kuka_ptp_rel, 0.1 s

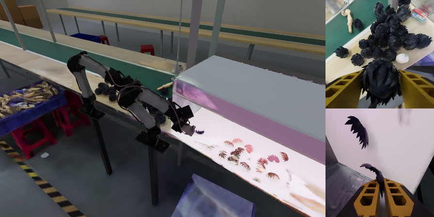R joints -52 58 21 -29 -21 52, 174 -403 39, 52 -8 -85, -84 14 -53, 6. L joints -74 85 60 -38 -33 -29, 179 -26 146, 63 -22 -75, -53 -83 -20, 63. Camera -605 -729 825, 68 42 -60, 53 -85 0

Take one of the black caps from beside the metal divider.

R: PTP_REL {A1 -0.10, A2 -0.16, A3 0.56, A4 -1.32, A5 0.80, A6 -0.56}
R: GRIP(2.0)
L: PTP_REL {A1 0.01, A2 -0.10, A3 -0.08, A4 0.09, A5 0.16, A6 0.13}
L: GRIP(59.5)
